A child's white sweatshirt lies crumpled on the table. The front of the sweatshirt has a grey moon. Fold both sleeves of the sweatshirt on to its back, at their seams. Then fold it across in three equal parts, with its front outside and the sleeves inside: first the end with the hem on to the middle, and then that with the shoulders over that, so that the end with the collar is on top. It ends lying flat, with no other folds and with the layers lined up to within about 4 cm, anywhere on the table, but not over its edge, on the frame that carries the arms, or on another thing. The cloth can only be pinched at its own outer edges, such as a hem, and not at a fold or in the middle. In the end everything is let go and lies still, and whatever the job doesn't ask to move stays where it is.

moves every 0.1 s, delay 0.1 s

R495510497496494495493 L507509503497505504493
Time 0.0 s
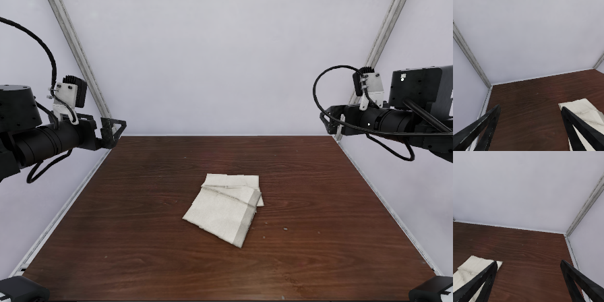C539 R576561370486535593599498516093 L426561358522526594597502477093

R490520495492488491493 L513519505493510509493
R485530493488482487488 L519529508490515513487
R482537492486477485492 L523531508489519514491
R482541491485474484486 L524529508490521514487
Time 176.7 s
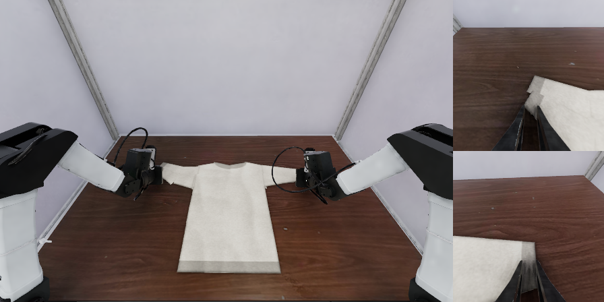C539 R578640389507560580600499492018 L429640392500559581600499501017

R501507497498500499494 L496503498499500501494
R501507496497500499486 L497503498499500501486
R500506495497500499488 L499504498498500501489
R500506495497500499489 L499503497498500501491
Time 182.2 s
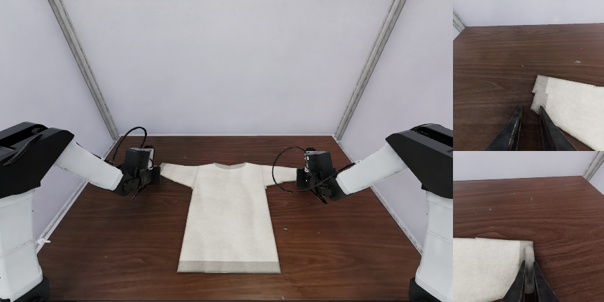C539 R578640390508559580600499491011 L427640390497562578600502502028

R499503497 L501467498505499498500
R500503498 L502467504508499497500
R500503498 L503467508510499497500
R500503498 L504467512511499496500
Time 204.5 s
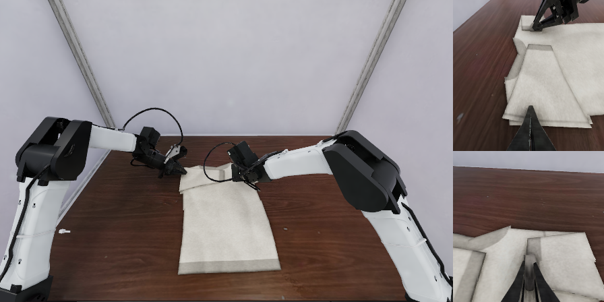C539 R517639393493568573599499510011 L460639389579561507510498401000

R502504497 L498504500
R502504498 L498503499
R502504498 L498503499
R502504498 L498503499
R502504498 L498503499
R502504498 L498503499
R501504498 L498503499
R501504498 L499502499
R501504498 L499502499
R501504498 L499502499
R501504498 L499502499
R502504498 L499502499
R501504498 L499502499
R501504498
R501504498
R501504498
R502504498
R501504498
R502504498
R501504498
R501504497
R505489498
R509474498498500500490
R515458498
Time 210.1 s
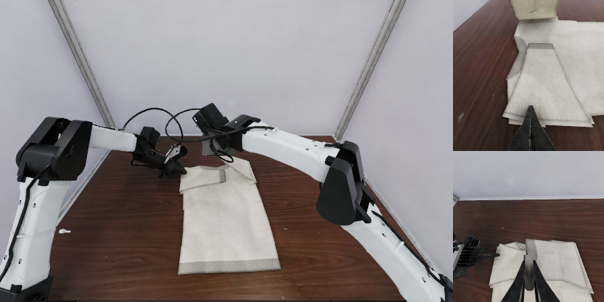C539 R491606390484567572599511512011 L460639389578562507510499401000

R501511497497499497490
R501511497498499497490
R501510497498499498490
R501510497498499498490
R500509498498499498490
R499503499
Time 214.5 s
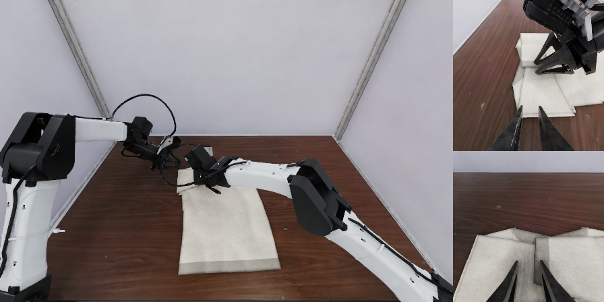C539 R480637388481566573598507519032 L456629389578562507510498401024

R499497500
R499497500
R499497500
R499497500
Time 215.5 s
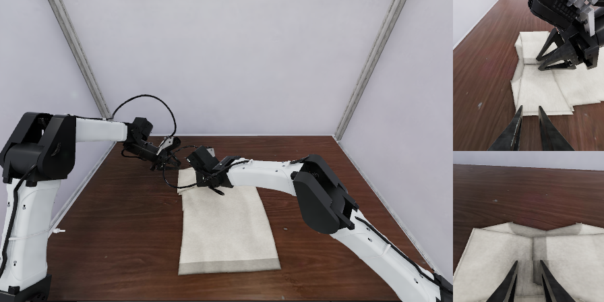C539 R485637384483569570598502522032 L455628387578563505510497401024

R520458443494469496500 L495468441497503509500
R520464440494465496500 L500477433496503511500
R523477436493463496500 L505489426495503512500
R525488434493462496500 L510497423495503513500
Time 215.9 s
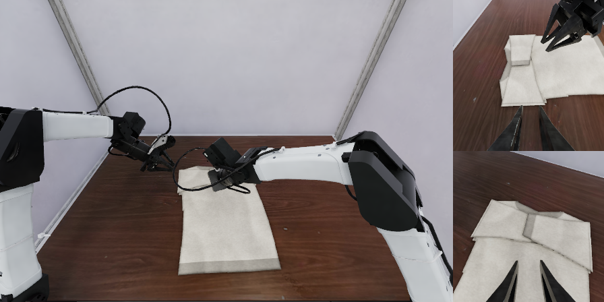C539 R496625367472576558589498545032 L454618373574567503507497400024

R527495433493461497500 L511502423495501513500
R528498433494460498500 L511504426497499512500
R529499433495460501500 L512506429499498511500
R530500435495461503500 L513508432500497510500
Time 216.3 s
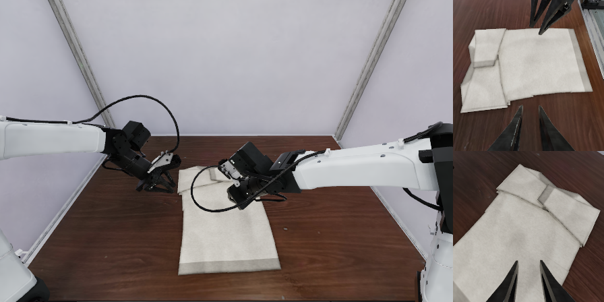C539 R508623346460583539568498573032 L460618348567574495501493400024

R531503435496461505500 L514511435501496510500
R530506435496461506500 L514514436502494509500
R528510437497462507500 L513517440503493508505
R527512439497464508500 L512518445503492507505
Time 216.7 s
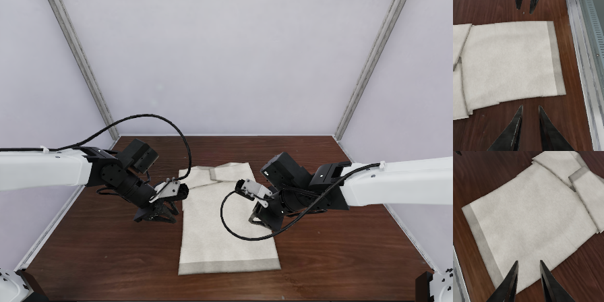C539 R521624328450584520540502591032 L467620324560580493497493400025

R523514445497467509500 L511518456504491505500
R520514449497470510500 L510519463504490504500
R515515456498474510500 L508520472504489502500
R512515461498476510500 L507519477503489501500
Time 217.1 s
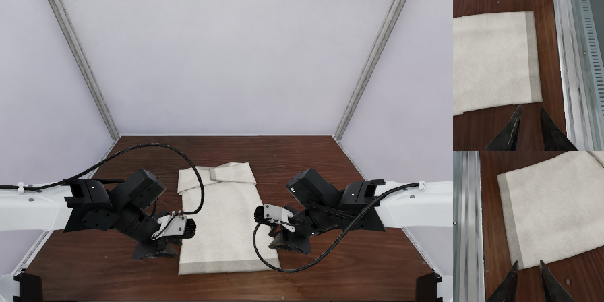C539 R531628313443582503514506599032 L472626305555583494497495400028

R506510473498483509500 L504513491503490500500
R500504484498488507500 L503506501503491499500
R496500491498493506500 L501501508503492499500
R495499493498495505500 L500501507503494499500
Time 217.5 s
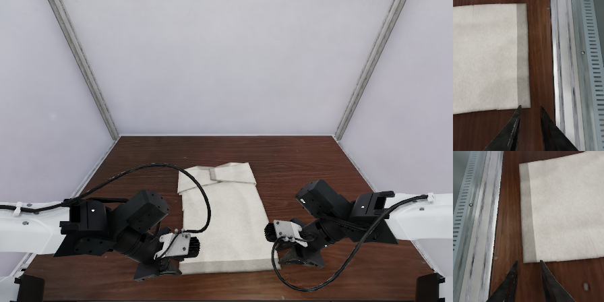C539 R535631306440580494500507600032 L474630300554584497501496400028

R497500494498496504500 L498502505502495500500
R498501493497497504500 L498502504502496500500
R499502494497497503500 L497502503502497500500
R500502495497498502500 L498501502
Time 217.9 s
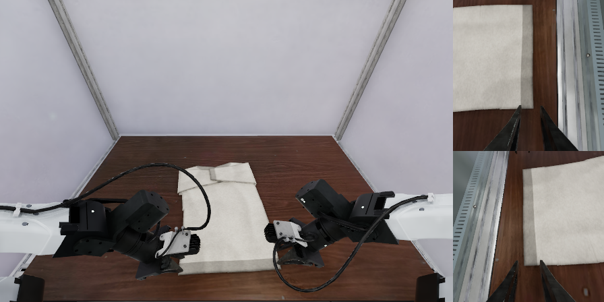C539 R534630305438578493496507600032 L474630301555584500504497400028

R500501497
R500502498
R501503499
R501503500
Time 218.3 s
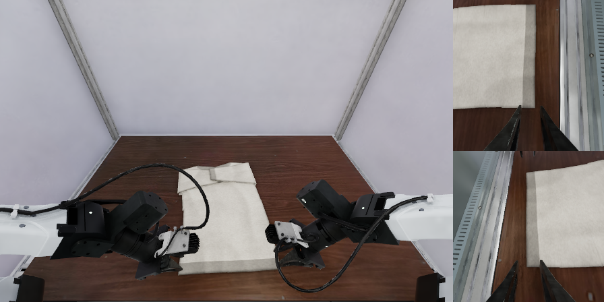C539 R534630305436576490495508600032 L473630302555583502506499400028

R501503500
R501503500
hold
hold
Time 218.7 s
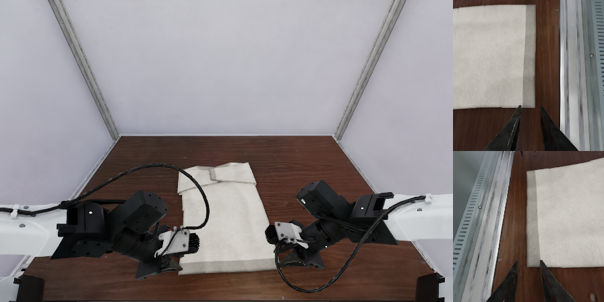C539 R534631304436576490495509599032 L473630302555583502506499400028

hold
R491513500500501503500 L508515498
R481526498500502507500 L517529497500499500500
R481530498500502506500 L517534497
R482522500501502506500 L513531499
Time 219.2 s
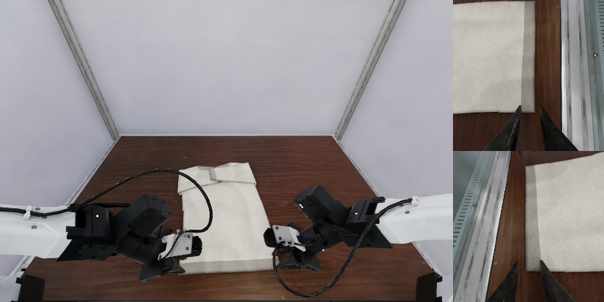C539 R533637303436576489495511599032 L475635300554584501505498400028

R483503507504502507500 L510513505502498497500
R492503507503503503500 L511502507503498496500
R496504503502502500493 L508502505502499497496
R499504501501502499493 L504502503
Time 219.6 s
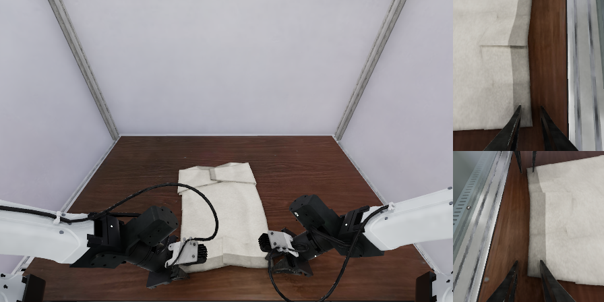C539 R529640304431572490494509599031 L477640300554584501506498400028

R500504500500502498490 L502502502501499500492
R501504499500502498494 L501503501500499501494
R501504499499502498491 L500503501500499501491
R502504499499501498494 L501502500500499501494
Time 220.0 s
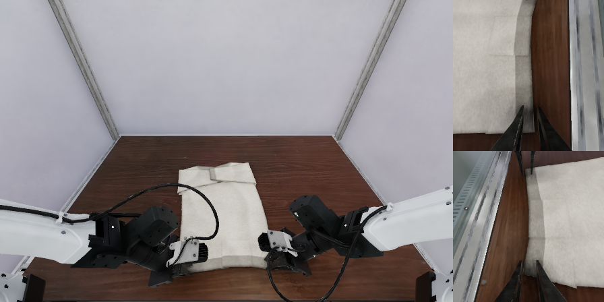C539 R528640304430571491495508600020 L478640301555583503506499400019

R502505499499501498491 L500502499500500501492
R503505500499501498494 L499502499499500501494
R503504500500501498485 L499502499499500501485
R503504500500501498486 L499502499499501501487
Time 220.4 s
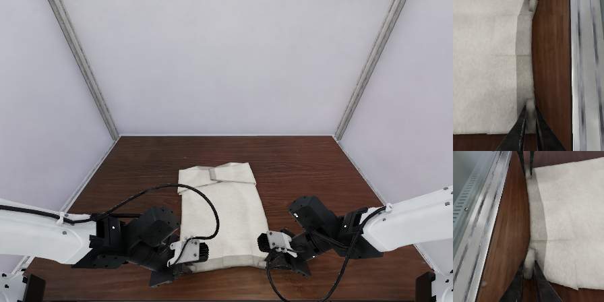C539 R528640304430571491495508600015 L478640301555583504507499400012

R504504499499501497487 L499502499499501501489
R504504499 L499502499499501501489
R504504499 L499502499499501501489
R503504499 L499502499
R503504499 L499502499
R503504499 L499502498
R503503498 L499502499
R503503499 L498502499
R503503499 L498502498
R502503499 L498502498
R502503499 L498502498
R502503499 L498502498
R502503499 L498502498
R502503499 L498502498
R502503499 L498502498
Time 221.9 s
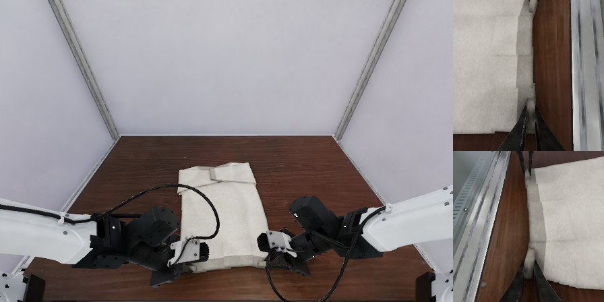C539 R528640304430571491495508600014 L478640301556583504507500400011

R502503499 L498502498
R502503499 L498502498
R502503499 L498502498
R502503499500500499514 L498502498
R502503499500500499505 L498502498
R502503499 L498502498
R504504500 L498502498
R504503498 L498502498
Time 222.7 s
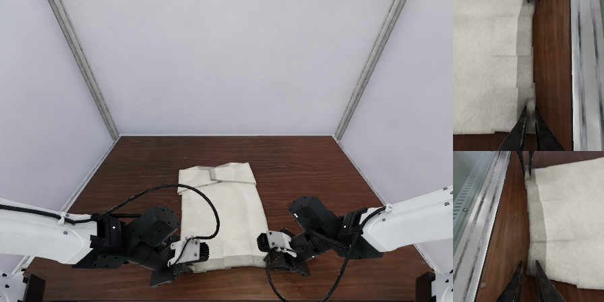C539 R528640304430571491495507600019 L478640302556583504507499400011

R503503498 L498502498
R503503498 L498502498
R503502499499500499507 L498502498
R503501499499500499507 L498502498
R503495499499500496507 L498502498
R502490499500500493500 L498502498
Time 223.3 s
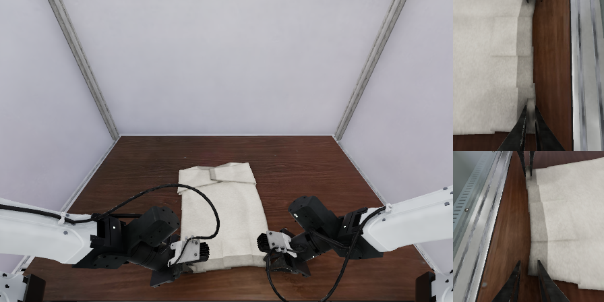C539 R528640304430571491495508600025 L478640302556583504507499400011

R502485500500500490500 L498502499
R500479499500499490500 L497502498
R498476500501498493500 L497502498
R495474502501498496500 L497502498
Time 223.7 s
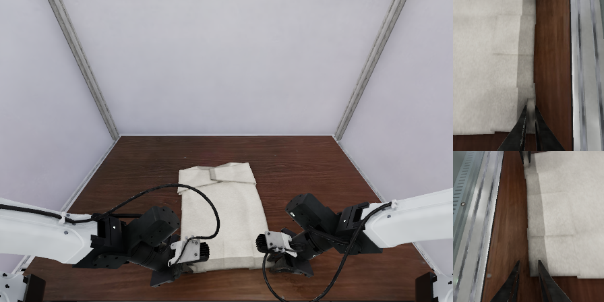C539 R531640303440580491498510599026 L478640302556583504507499400011

R490474504503498501500 L497502498
R485474506504497505500 L497502498
R482474508505497509500 L497502498
R480474509505497510500 L497502498
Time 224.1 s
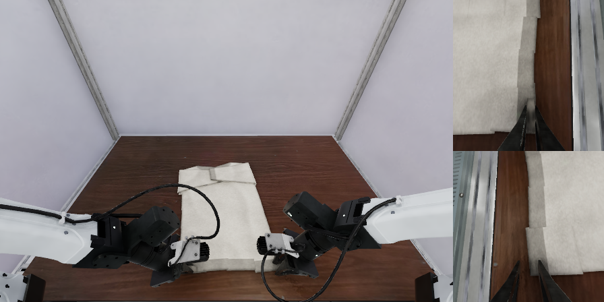C539 R534640302449585489500513599026 L478640302556583504507499400011

R479474509505497511500 L497502498
R479473509505497511500 L497502498
R479474509505497511500 L498502498
R481477508505497510500 L498502498
